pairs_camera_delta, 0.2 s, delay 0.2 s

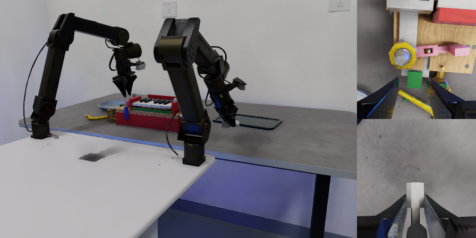R 183 13 1104, 43 78 46, 17 43 -88, 20. L -227 -112 1398, 9 96 26, -36 28 -89, 35. Camera 371, -1 -97 -26

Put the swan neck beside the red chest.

R: position x=-34 y=-11 z=+8 rotation rx=+6.8 ry=-1.6 rz=-0.1 grip=-11 | L: position x=-10 y=+3 z=+3 rotation rx=-1.3 ry=-17.6 rz=-7.4 grip=-1
